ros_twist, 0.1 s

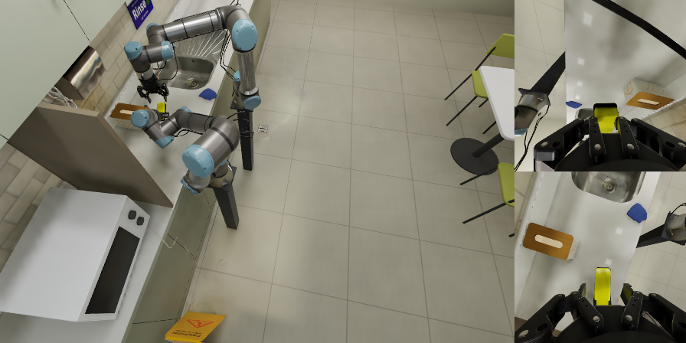R 372 74 301, -1 -1 -100, -95 -32 1, 79. L 357 125 247, 23 -67 -71, 95 32 0, 33. Camera -353 928 1293, 10 -47 -87, -98 -21 0

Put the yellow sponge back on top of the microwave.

right_twist: {linear: {x: 0.000, y: 0.000, z: 0.000}, angular: {x: 0.00, y: 0.00, z: 0.00}}
right_gripper: {position: 0.079}
left_twist: {linear: {x: 0.000, y: 0.000, z: 0.000}, angular: {x: 0.00, y: 0.00, z: 0.00}}
left_gripper: {position: 0.000}
